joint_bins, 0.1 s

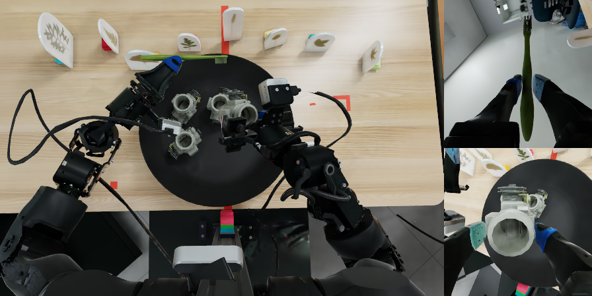R joints 6 23 -25 124 43 -33 -66, 278 -28 229, 53 48 -70, 18 -87 -45, 59. L joints -20 -42 41 78 58 29 -20, 379 83 260, 68 -73 7, 25 14 -96, 14. Camera 146 1 850, 12 1 -99, -2 -100 -1

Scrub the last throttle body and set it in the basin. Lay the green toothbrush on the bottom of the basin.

128 118 123 126 121 125 132 49 133 125 128 134 131 129 132 0
